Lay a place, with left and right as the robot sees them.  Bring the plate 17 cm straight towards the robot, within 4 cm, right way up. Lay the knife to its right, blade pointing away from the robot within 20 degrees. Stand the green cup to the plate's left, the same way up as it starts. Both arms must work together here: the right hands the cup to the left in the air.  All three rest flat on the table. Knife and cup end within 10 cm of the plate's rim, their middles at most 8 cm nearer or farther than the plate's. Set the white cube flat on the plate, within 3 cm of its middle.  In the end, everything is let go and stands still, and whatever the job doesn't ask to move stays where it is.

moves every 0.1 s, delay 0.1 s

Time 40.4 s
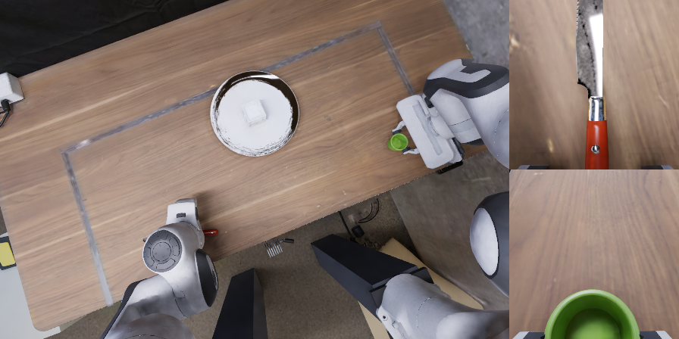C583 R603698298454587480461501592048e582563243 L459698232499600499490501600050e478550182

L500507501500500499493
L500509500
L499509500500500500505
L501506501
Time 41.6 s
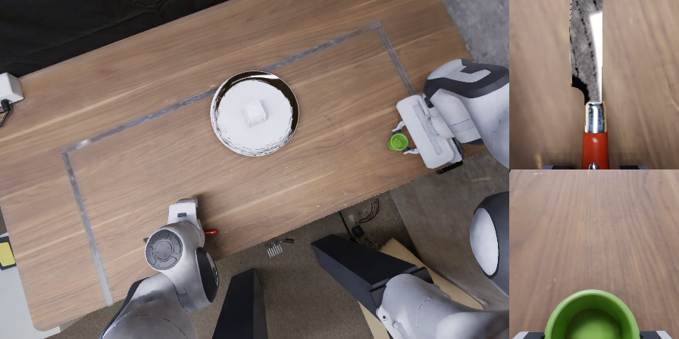C583 R603698298454587480461501592048e582563243 L459702232500600500491500600021e476553186

L500500500500500500493
L500500500500500500495
L501500500500500500495
L501488500500500500506
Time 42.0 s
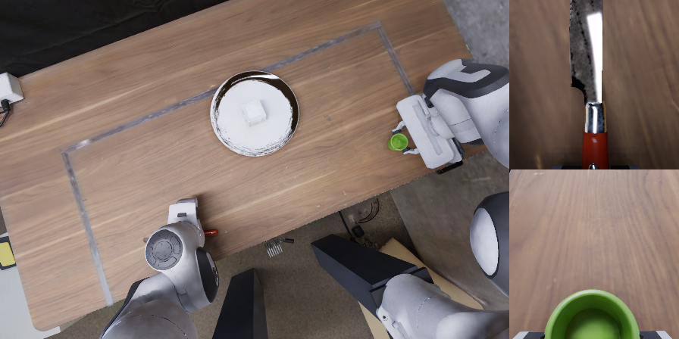C583 R603698298454587480461501592048e582563243 L459702232500600500491500600015e476552185

L500476500
L508468503499503500500
L517471507499506500500
L527486512499508500500
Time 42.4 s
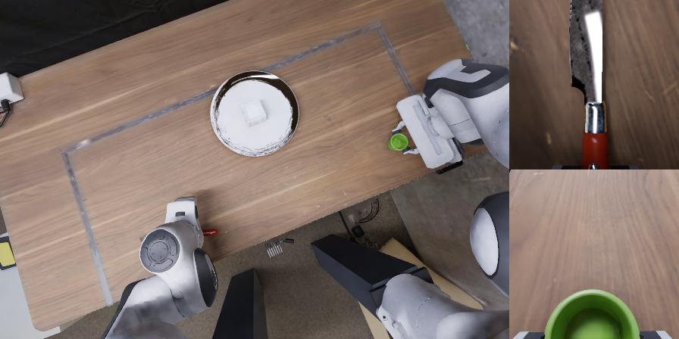C583 R603698298454587480461501592048e582563243 L461693233500600500494500600015e480548179

L528496514500509500500
L528501515500510500500
L529501516500510501500
L529500516500510501500
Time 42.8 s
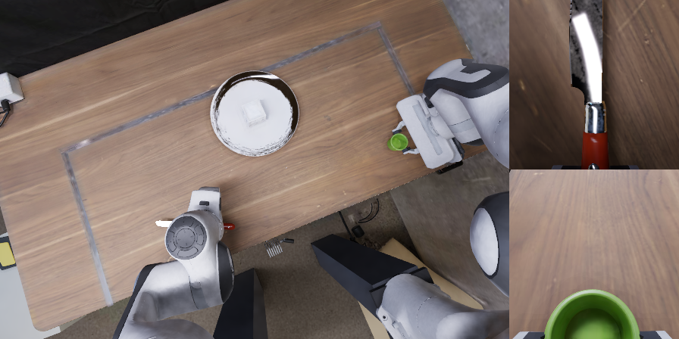C583 R603698298454587480461501592048e582563243 L473691240500600500508500600015e484547178

L529500516499510500500
L528500516499510500500
L528500516499510500500
L529500516500510500500
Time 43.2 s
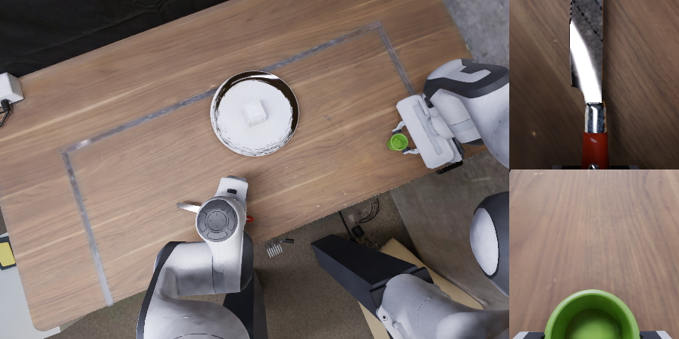C583 R603698298454587480461501592048e582563243 L486691246500600500524500597015e488548181

L528500516500510500500
L527501516500510501500
L528501516499510501500
L529500516499510500500
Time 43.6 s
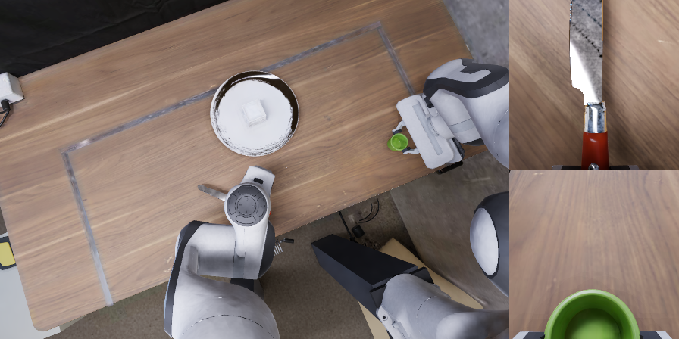C583 R603698298454587480461501592048e582563243 L498692253500600500539500592015e492550184

L528499516500510500500
L527500516500510501500
L528501516500510501500
L529500517499510500500
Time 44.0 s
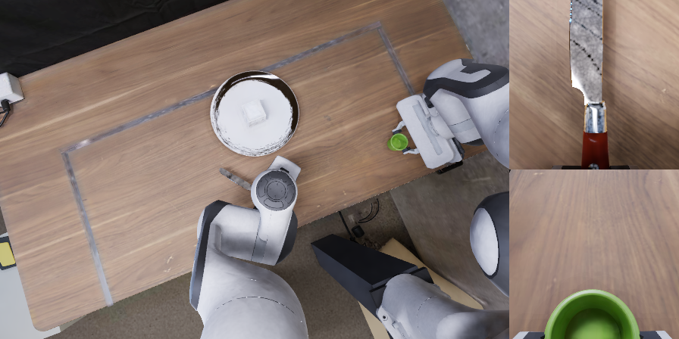C583 R603698298454587480461501592048e582563243 L511692260500600500552500585015e496553188

L527500517499510500500
L527500516500511501500
L529500517500511501500
L529500516500510501500
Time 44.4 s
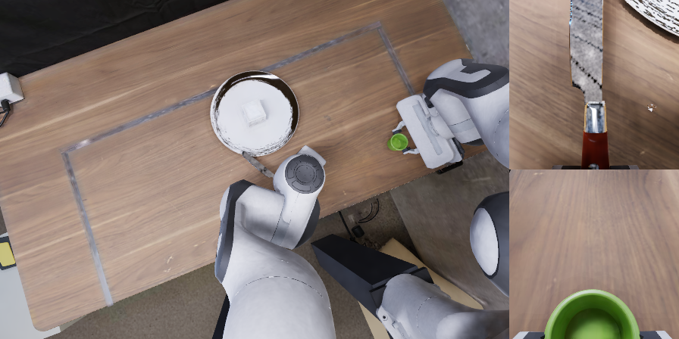C583 R603698298454587480461501592048e582563243 L522692266500600500564500577015e499556191

L527500518499510501500
L527500517500510501500
L528500517500510500500
L528500517500510500500
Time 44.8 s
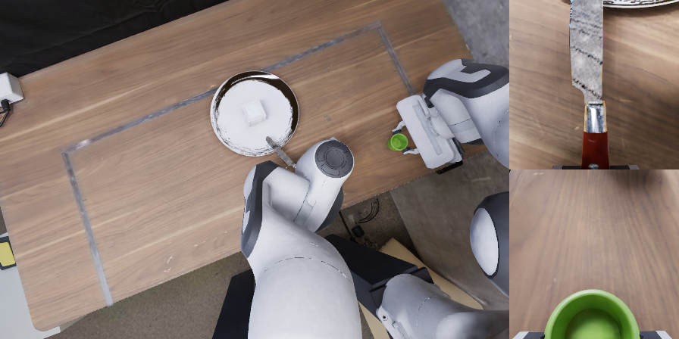C583 R603698298454587480461501592048e582563243 L536693273500600500576500565015e503561196

L527500517499510501500
L528500518500510501500
L528499517500510501500
L527500517500511501500
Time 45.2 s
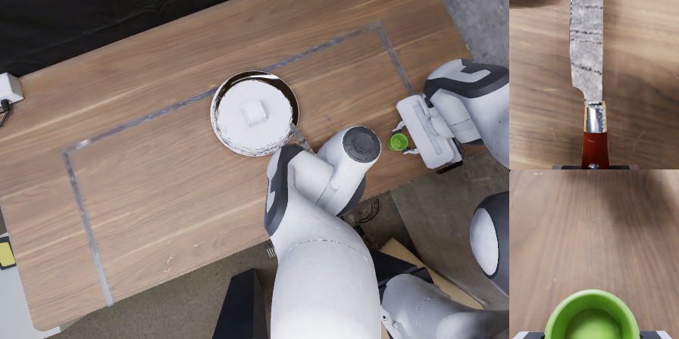C583 R603698298454587480461501592048e582563243 L549693280500600500585500553015e507567200

L524501516500510501500
L516501512500506501500
L508506507500504501500
L505509506500504501500
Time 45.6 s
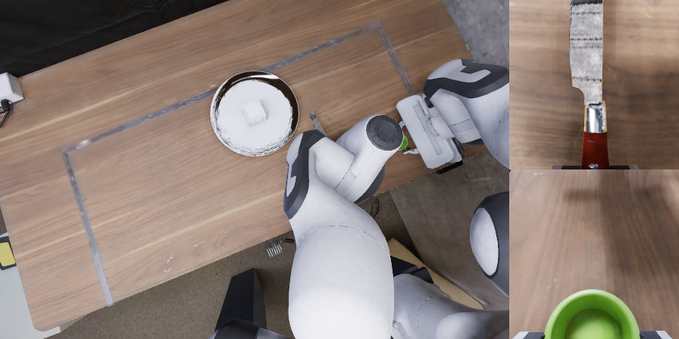C583 R603698298454587480461501592048e582563243 L558694285500600500591500542015e511573203

L507512506500503500500
L506507505
L501505504
L498504502
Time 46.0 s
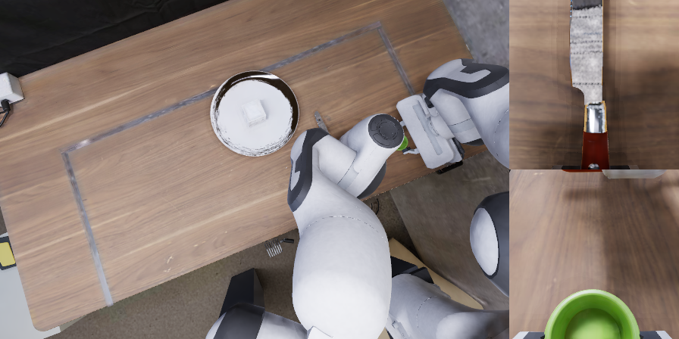C583 R603698298454587480461501592048e582563243 L561698286501600500592500539015e512577206

L498507502
L499507502
L499506503
L499506502
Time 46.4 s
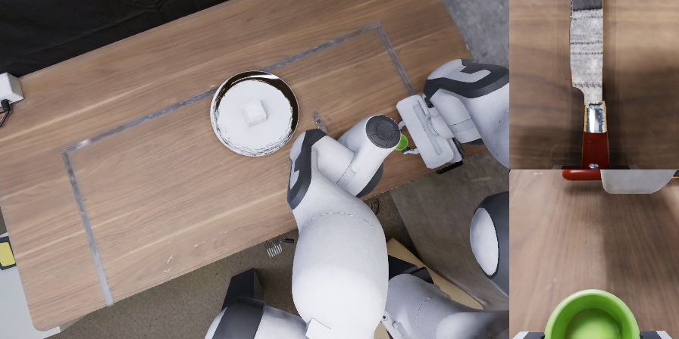C583 R603698298454587480461501592048e582563243 L561701286501600499592500539015e512578207

L498505502
L498502502
L498501501
L498501501
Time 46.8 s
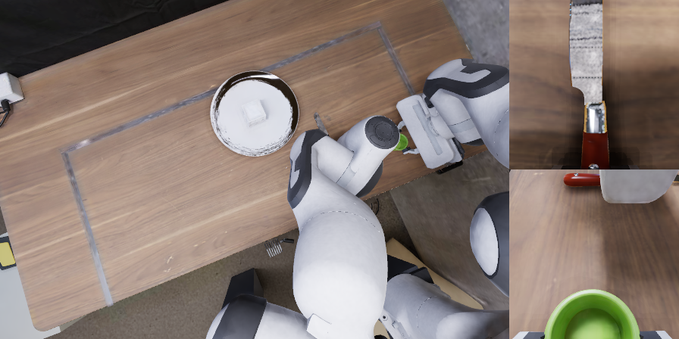C583 R603698298454587480461501592048e582563243 L561702286501600500592500539016e513579207

L498501501
L498501501
L498500501
hold
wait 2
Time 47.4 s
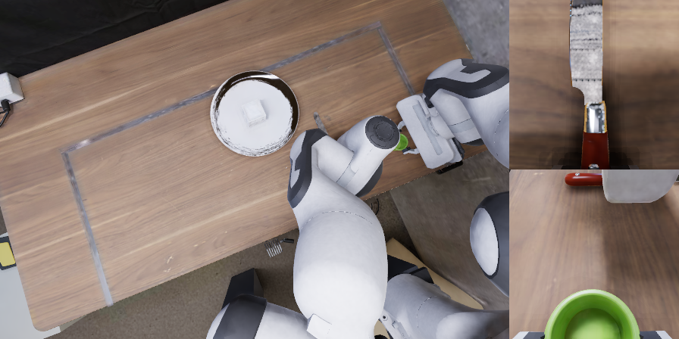C583 R603698298454587480461501592048e582563243 L561702287500600500592500539016e513579207

hold
L500501500500500500525
L500501500500500500525
L500500500500500500517
L503498501
L501498500
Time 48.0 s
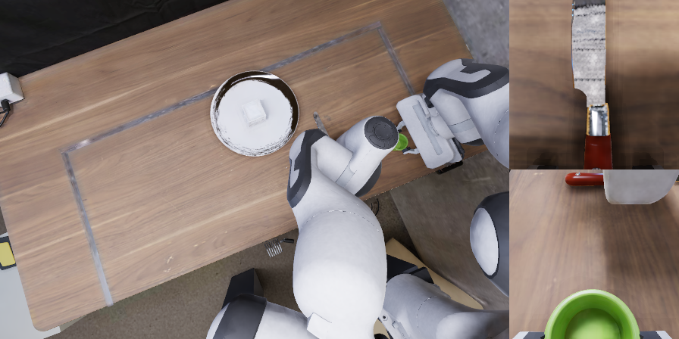C583 R603698298454587480461501592048e582563243 L560703287500600500592500539040e513580207

hold
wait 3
R499488500 L500487499
R499476500 L499476499
R489470497 L494470498499497498530
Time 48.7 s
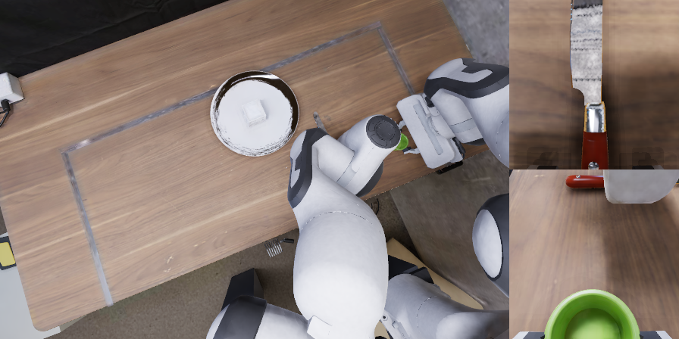C583 R603696298455587480461501592048e583562242 L561700287500600500592500539040e512578206

R480474494 L488474497498493496530
R471488492 L484484496497488492517
R469494494 L484488495496485491500
R469497494 L483490495496484490500
